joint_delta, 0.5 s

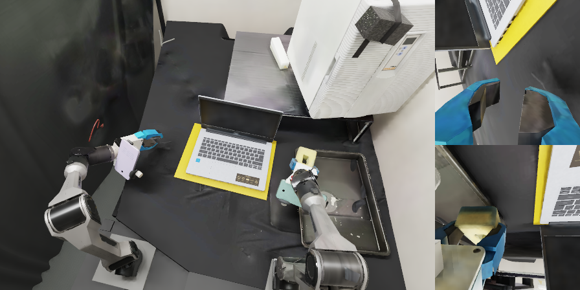R joints 5 76 -40 -31 28 -1, 374 -341 83, 57 -21 -79, 30 95 -3, 59. L joints 32 99 -59 -64 62 -22, 448 240 90, 59 -60 -54, -38 38 -84, 28. Camera -111 -40 969, 53 3 -85, 8 -100 1

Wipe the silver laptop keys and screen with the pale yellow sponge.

R357494502676451250460 L500500500500500500499
